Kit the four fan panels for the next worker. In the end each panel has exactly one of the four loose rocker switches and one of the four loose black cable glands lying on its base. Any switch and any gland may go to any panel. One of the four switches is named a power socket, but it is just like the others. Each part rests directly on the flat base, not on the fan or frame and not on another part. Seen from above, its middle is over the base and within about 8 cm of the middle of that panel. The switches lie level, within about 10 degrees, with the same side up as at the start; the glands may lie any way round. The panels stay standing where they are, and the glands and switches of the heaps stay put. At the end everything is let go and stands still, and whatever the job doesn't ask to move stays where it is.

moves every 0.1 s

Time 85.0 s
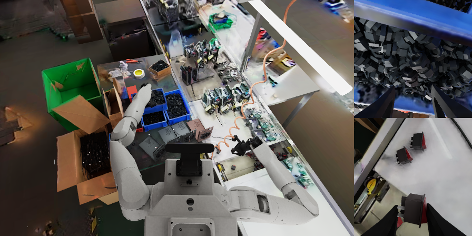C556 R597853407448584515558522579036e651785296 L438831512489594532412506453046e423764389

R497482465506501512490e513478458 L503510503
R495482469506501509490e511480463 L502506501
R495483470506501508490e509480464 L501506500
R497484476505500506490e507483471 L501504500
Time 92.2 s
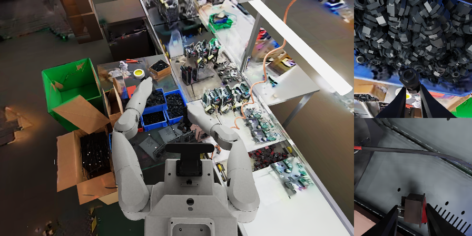C556 R510864457489595470415506552035e571776386 L440820518489594531412506453018e428752395

R497507498
R497505498500500500516
R497503498500500500516
R497502498500500500514
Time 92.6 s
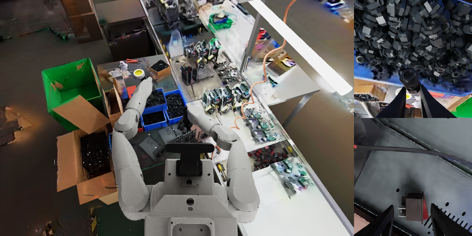C556 R510865457489595471415506552047e570776386 L440820518489594531412506453018e428752395

R498502498
R498502498
R498502498
R498501499
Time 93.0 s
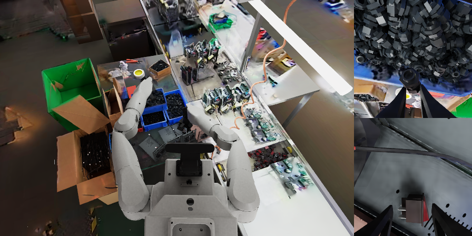C556 R510866457489595471415506552049e570776386 L440820518489594531412506453018e428752395

hold
hold
R500490500
R501480500
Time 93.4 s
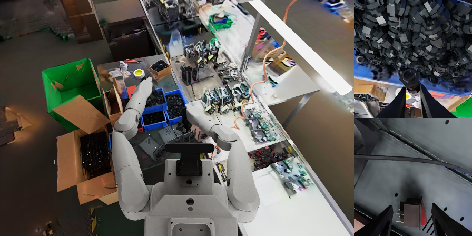C556 R508865455489595470415507552049e571776386 L440820518489594531412506453018e428752395

R502475501
R506476504
R507478506
R505483503
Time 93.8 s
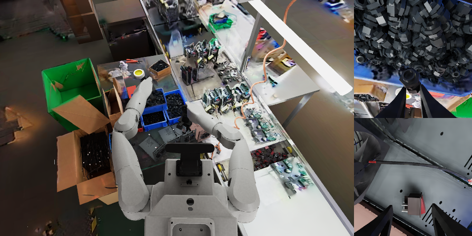C556 R509857455489595470415507552049e575774387 L440820518489594531412506453018e428752395

R503487501
R502489501
R503490502
R503489503
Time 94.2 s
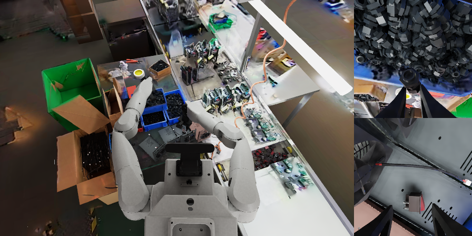C556 R508854455489595470415507552049e577772388 L440820518489594531412506453018e428752395

R504489503
R504490502
R504493502
R504496502
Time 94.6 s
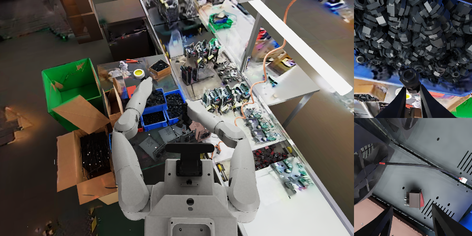C556 R509852455489595470415507552049e578771388 L440820518489594531412506453018e428752395

R503498502
R503498501
R503498501
R502499501
hold
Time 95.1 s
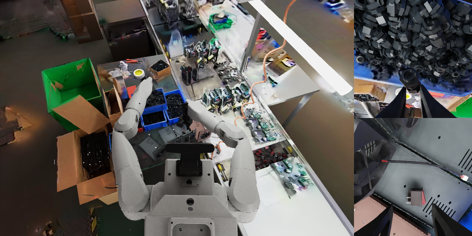C556 R510851456489595470415507552049e579771388 L440820518489594531412506453018e427752394

hold
hold
R499485495501504500509 L509498489501499500490
R499471490501509500509 L517496479502497500490
R502464490501510500506 L520496473502497499490
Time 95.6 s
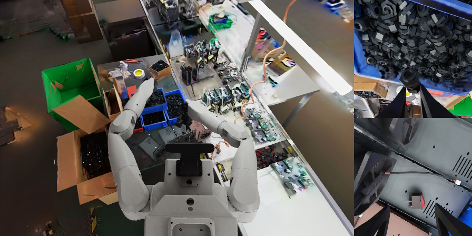C556 R507844452487595471419507558057e584769388 L445817514489593534413507450018e421752392

R508465490502511499500 L518500472501496500490
R509468485501512499500 L518502472500495500490
R508470481500511500500 L520502472499496500490
R510474479500512501500e536486492 L523502474498496499490
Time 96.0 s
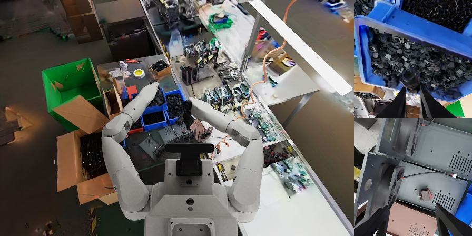C556 R509831446483595475431506572058e597765386 L452817503486593533417507444018e412753389

R512475477500513502500e539486489 L524503475498495499490
R514473479500512502500 L524505475498495500490
R517479476500512502500 L524510474498495500490
R516482473500513504500 L523513475498495500490
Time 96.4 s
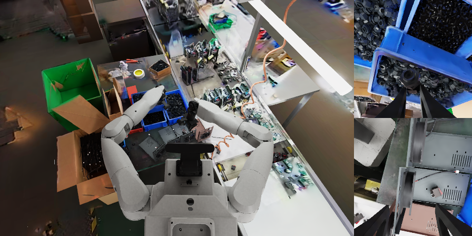C556 R514820438475595479444504583058e611761381 L462818494484594530422507438018e412755388

R517485470499512504500 L522514476497495500490
R520491468499512504500 L523516477497495500490
R519493467499513505500 L525517477498494500490
R519495466499512505500 L527518477498495500490
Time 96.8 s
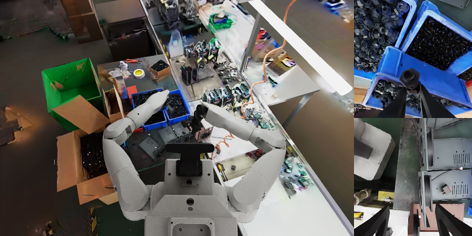C556 R519813426465592484460500592058e626762371 L469823486481595526428505430018e413759387

R520498467499511506500 L527519477497495500490
R521499466499512506500 L526520477497495500490
R521500467499512506500 L524520478497495500490
R522502467500512506500 L524522478497495501490
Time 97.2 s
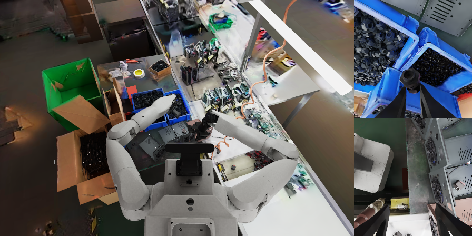C556 R526811414454588491476498597058e639764357 L478830479479595522435503424018e418763387

R522504465500512506500 L524525478496495501490
R522505465499511506500 L523524479496495501490
R523508465499511506500 L523526480496494501490
R523508467500512507500 L522528481496494502490
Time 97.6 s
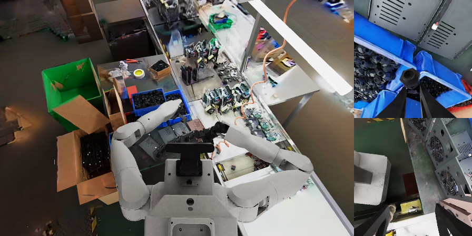C556 R533811403444583500492495600058e651763339 L486839472476596516441499419018e424768388

R522508468500510506500 L520526483497495502490
R524511467500510506500 L518530484497496502490
R524511468500512508500 L515534487497495502490
R523511470500511507500 L511533490497496502490
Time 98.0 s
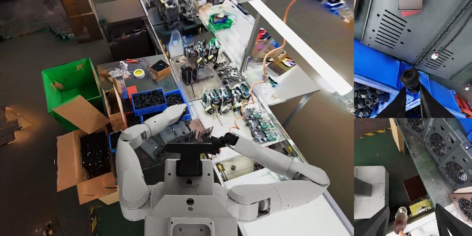C556 R541813392436576511509493599058e661758321 L492850468473596510448494415018e432773387

R526516471499510506500 L508530492498498501490
R525517472500511508500 L505526496
R522515475500510508500 L502521498
R526520478500509507500 L500517498
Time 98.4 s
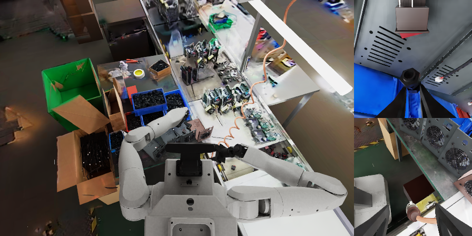C556 R550817384430568522523493597058e667748306 L493859467473596509449494414018e436777386

R526523481500510508500 L501515498
R524523483500509508500 L502513498e506502500
R526527488500508508500 L502510498
R526529495500508509500 L502506498
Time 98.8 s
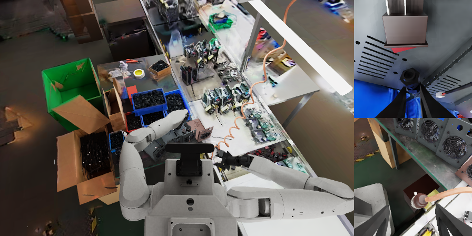C556 R559826380425558531535496594058e669741298 L493864466472596508449493414017e438778386

R526530497500508508500 L502504500
R524531501500507507500 L503503500
R522532504500506507500 L503503499
R521531508500505507500 L503503499
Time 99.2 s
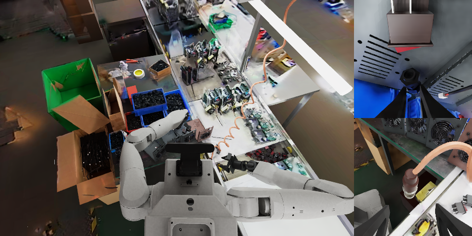C556 R569837381423550538544500590058e668743297 L493864466472596509449493414017e438778386

R515531511500504506500 L502502499500501500520
R513531513500503506500 L502502499499501500520
R513530515500503505500 L502502498499501500517
R512529518499502504500e492531504 L502502498
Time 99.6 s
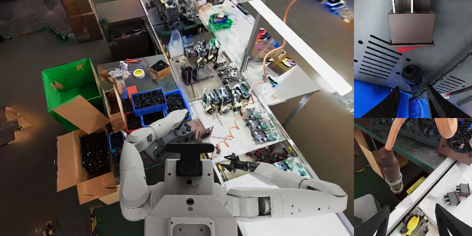C556 R575848387421545542548503588058e666751300 L493864467472596509449493415035e439778386

R510528521498502503500e491532505 L502501498
R510531521497502503500e489534506 L501501499
R509534523496503501500 L501494499
R504531519494502500500 L501487499
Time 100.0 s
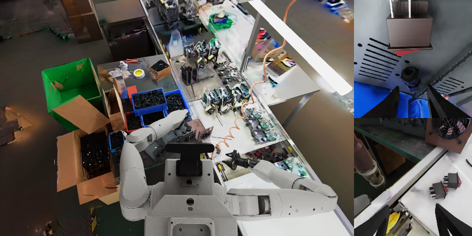C556 R580859397422546542550507586058e663762302 L494864465472596508448492415035e438778386

R504522527496502500500 L500482500
R502517533495503497500 L499477503
R501512538493505494500 L496474505
R499507537494505495500 L496475505
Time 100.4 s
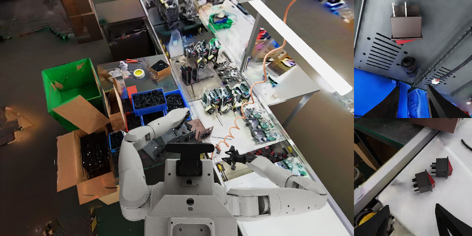C556 R581867407426555540555513583058e659770308 L495857465472596508448492415035e435775387

R495502533493506494500 L492472507503501498500
R494501527491506491500 L487467509505502496500
R493497522493505492500 L483469510504502496500
R489493520494505493500 L476472515504501496500
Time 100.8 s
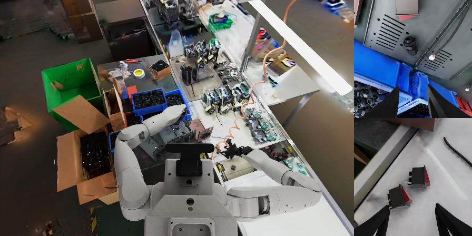C556 R581868417438568539564514576058e656773314 L491846468477596514445499417035e427771387

R488493516492506492500 L473474517503501496500
R489491514493505493500 L475478514502501497500
R491492510498502497500e495507505 L474479516502500498500
R495497504e497506500 L473478518503500498500
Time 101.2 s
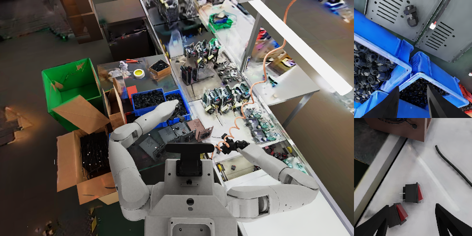C556 R578863424445574539569514571058e655774317 L482838473481597517444503417035e419767386

R498502499 L476480517
R498508493 L474480518502500499500
R499506494 L473481519
R499502498 L475483518501500498500
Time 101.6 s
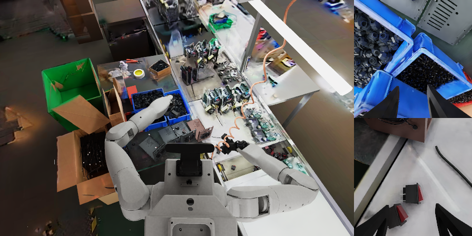C556 R577864422445574538569514571058e654775317 L473831479483597519443506418035e414763386

L472483520
L469483521501500499500
L473486520
L472486521502499499500
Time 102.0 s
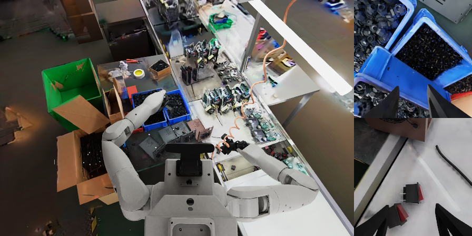C556 R577864422445575538569514571058e654775317 L463826486484597520442507419035e411760386

L472487522
L474489519
L472491522500498499500
L473493523
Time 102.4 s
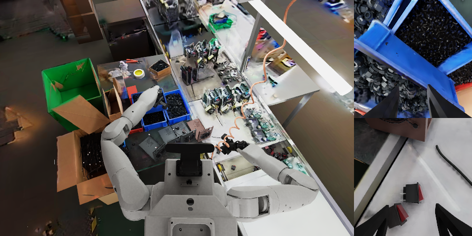C556 R577864422445575538569514571058e654775317 L452823493485597520443508418035e411758386

L474494521
L487495513
L492498510
L493500511
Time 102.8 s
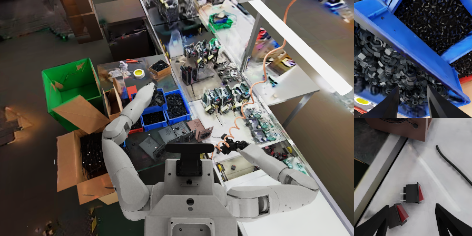C556 R577865422445575538569514571058e654775317 L445823498485597520444508418035e412757387

L491500511
L490499510500499500500
L492498508
L495498507
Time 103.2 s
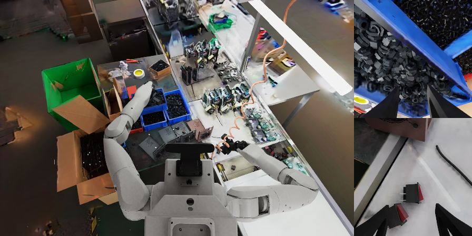C556 R577865422445575538569514571058e654775317 L441823501485597519445508417035e415757389

L495498507
L496498507500499500500
L495498507
L496498505
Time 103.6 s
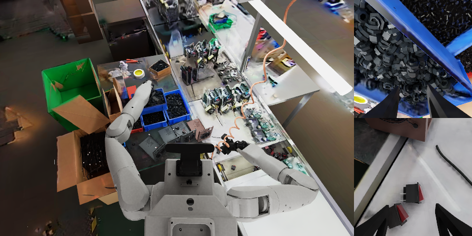C556 R577865422445575538569514571058e654775317 L440824503485597519445508417035e417757390

L499498503
L499498501
L500498501
L499498501
L499498502
L499498501
L500498501
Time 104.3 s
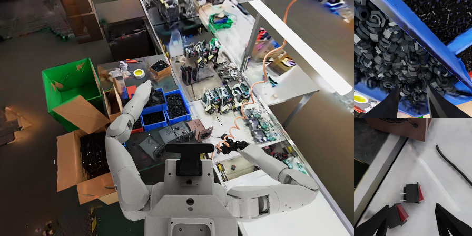C556 R577865422445575538569514571058e654775317 L439823503485597519445508417035e417756390

hold
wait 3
R497502502499494497500
R495503504498487495500
R491506509499491497500
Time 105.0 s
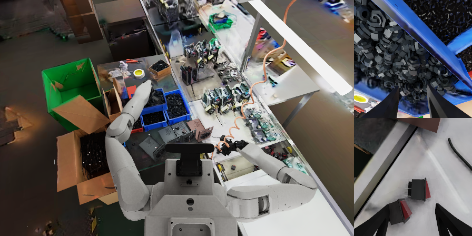C556 R576868421445578530562513578058e653776319 L439823504485597519445508417035e417756390

R489505515
R490508511
R492510507
R494508504500500500491
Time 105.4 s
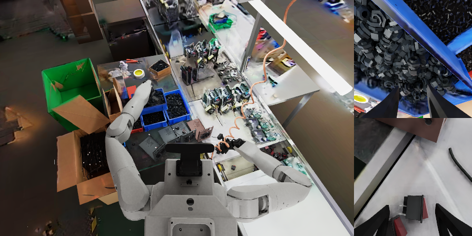C556 R572870425445577531561513578056e650780323 L439823504485597519445508417035e417756390

R496505504500500500491
R497505503500500500488
R500505503500500499493
R501505502500501499460
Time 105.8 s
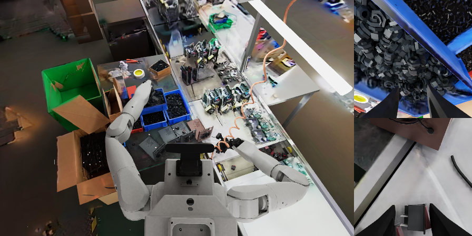C556 R570870427444576531561513579040e649781324 L439823504485597519445508417035e417756390

R503504500500501499460
R504503500500501499463
R504503500500500499463
R503502500500500499463
R506492501
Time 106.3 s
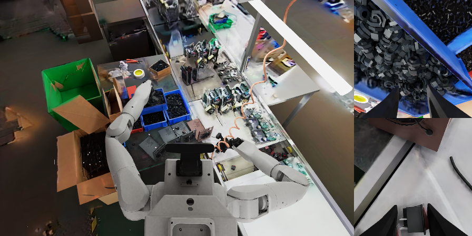C556 R570870427444576531561512578038e649781324 L439823504485597519445508417035e417756390

R509482501
R509477501
R508476501
R503482502
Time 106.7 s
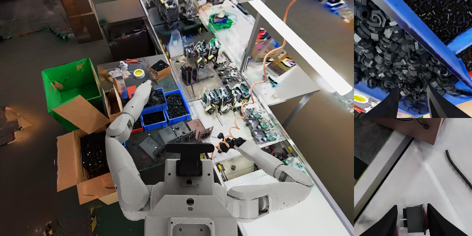C556 R574866425446578531561512578037e651778323 L439823504485597519445508417035e417756390

R499488503
R498495500
R497495500
R497495500
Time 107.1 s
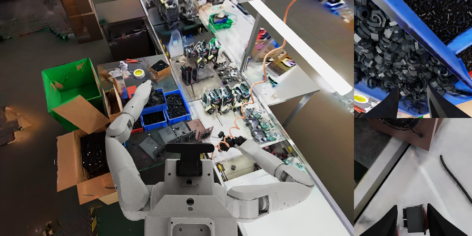C556 R574864426446578531561511578037e651777323 L439823504485597519445508417035e417756390

R497496500
R499497500
R500498501
R500498501
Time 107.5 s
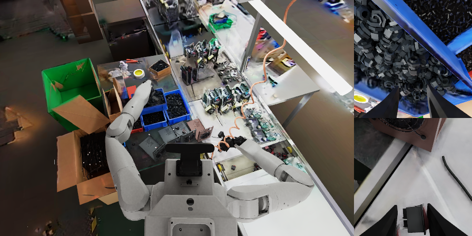C556 R573864426445578531561512578037e652777323 L439823504485597519445508417035e417756390

hold
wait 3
R509495493501496506490 L502511499498504499500
R517490487503491513490 L505521498497509498500
R528489481504490515490 L504525498497506498500
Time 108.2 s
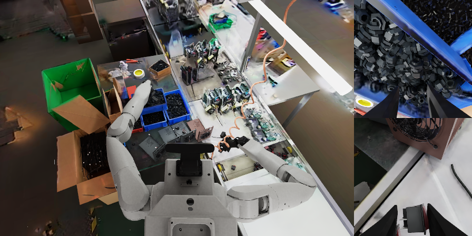C556 R575859423432568526550518585037e654774321 L440826505488598519440508421035e419757390

R534490479504491513490 L501526498
R525489472504492512490 L500521499
R518487469504493511490 L500514500
R513489472504494509490 L501509500
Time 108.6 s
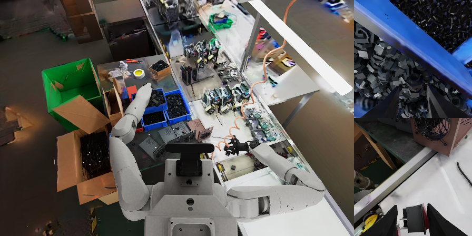C556 R584854413418553521537521591037e659768314 L440833504489598517439507421035e423760391

R509488471503495507490 L500507500
R504485469504496506490 L500506500
R501483466504496506490 L500506500
R499484466503498504490 L500506500500500501496
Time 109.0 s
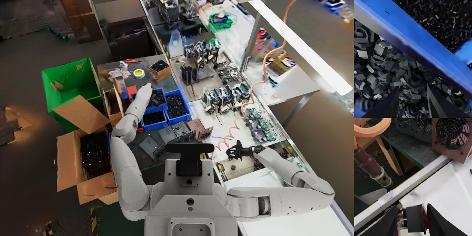C556 R585847402412544519530518594037e663761307 L440834505489598518440508421035e424760391

R495484467502500502490 L500506499
R491483467502500501490 L500506498
R487483470502500500490 L500505499
R483483472501501498490 L499505499
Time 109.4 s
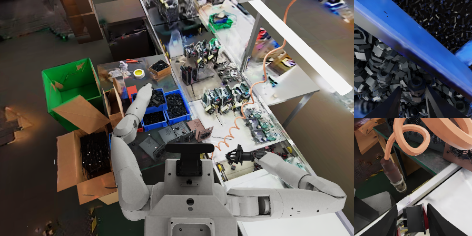C556 R581839392412542522530515594037e666751301 L440835505489598518440507421032e425760391

R481483473501502498490 L500505499
R477483477501501497490 L500504498500500500469
R475484480500501495490 L500503498500500500469
R473483483500501495490 L499503498499500500480
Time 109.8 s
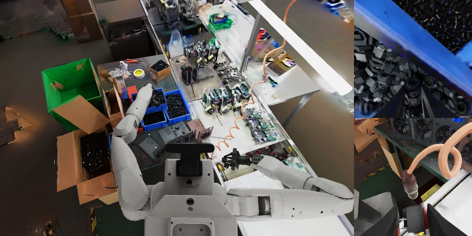C556 R571832383415546524533512593037e668743297 L440835505489598518439508421021e425761391

R470482486500500495490 L500503499499500500480
R469483491500500494490 L500503499500500500480
R468484494500500494490 L499503499
R466482500501499495490 L499503499
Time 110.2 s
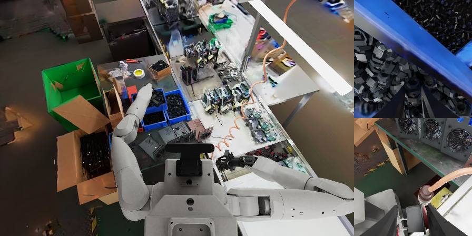C556 R562827378419553524535511593037e669741297 L440835505489598518439508421021e425761391

R466482505501498494490 L500503499
R464483507501497494490 L500502499
R463483510501496495490 L500495499
R464484514501495495490e489540519 L499489499
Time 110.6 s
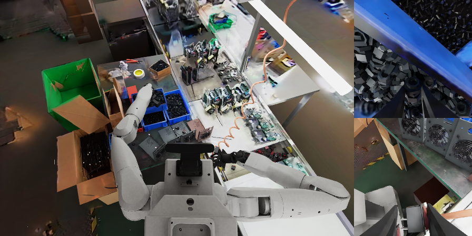C556 R548820381424562521532507594037e666750303 L440835505489598518439508421021e424760391

R465484516501494495490e486544521 L498483499
R464488516500494495490e482547527 L497470502
R462494513498493495490 L497459503
R463490518499492496490 L498450506
